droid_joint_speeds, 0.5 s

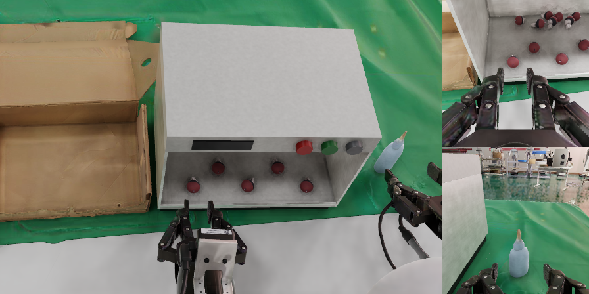R joints 17 13 -82 71 109 -21 -13, 468 -276 67, 88 15 -46, 17 -99 0, 72. L joints -10 -5 124 -87 -100 -30 5, 398 75 78, 87 -6 -49, -7 -100 0, 29. Camera -3 193 886, 53 -17 -83, -8 -99 14

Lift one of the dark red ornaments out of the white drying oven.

[0.04, 0.01, -0.01, -0.05, -0.01, -0.01, -0.01, 0.40, -0.13, -0.06, 0.09, 0.08, -0.09, -0.07, -0.05, 0.77]
